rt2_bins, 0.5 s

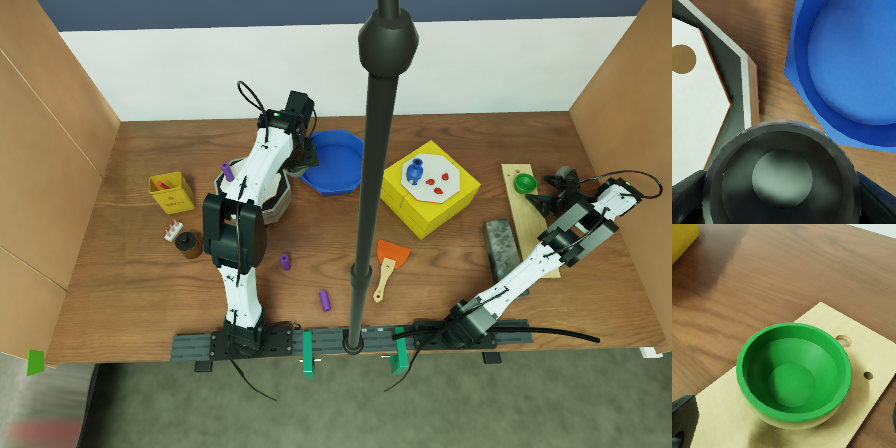R 404 -572 55, 69 58 -43, 64 -77 -1, 91. L 420 134 194, 34 5 -94, 18 -98 1, 66. Camera -189 46 992, 47 -1 -88, -4 -100 0

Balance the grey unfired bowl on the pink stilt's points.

0 128 128 128 128 128 128 18 135 181 123 128 131 166 90
